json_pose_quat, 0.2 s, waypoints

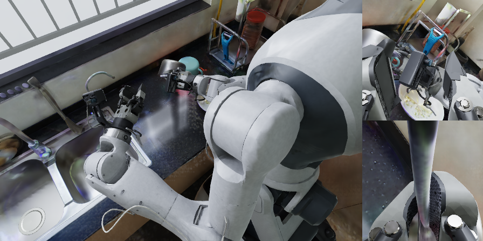R 477 89 177, 91 37 -16, 36 -56 74, 9. L 344 282 340, 59 -79 14, -69 -41 60, 37. Camera -65 440 813, 42 -34 -84, -63 -78 0
{"right": {"position": [0.477, 0.089, 0.177], "rotation": [0.150, 0.619, 0.444, 0.630], "gripper": 0.009}, "left": {"position": [0.344, 0.282, 0.340], "rotation": [0.534, 0.651, -0.093, 0.531], "gripper": 0.037}}

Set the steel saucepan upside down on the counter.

{"right": {"position": [0.480, 0.109, 0.151], "rotation": [0.200, 0.577, 0.497, 0.617], "gripper": 0.000}, "left": {"position": [0.343, 0.282, 0.341], "rotation": [0.535, 0.651, -0.093, 0.531], "gripper": 0.038}}
